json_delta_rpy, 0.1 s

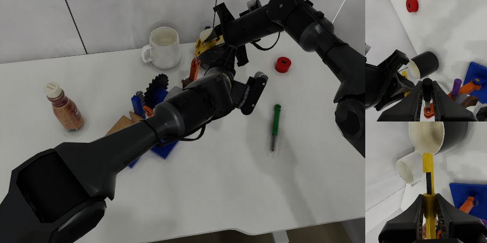R 544 -99 164, 41 55 -73, -65 -39 -66, 16. L 441 -107 170, 72 -25 -64, -52 41 -75, 12. Camera 24 15 687, 50 -4 -86, -8 -100 0

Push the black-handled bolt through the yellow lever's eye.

{"right": {"position": {"x": -0.4, "y": 0.2, "z": 0.3}, "grip": 0.00}, "left": {"grip": 0.00}}
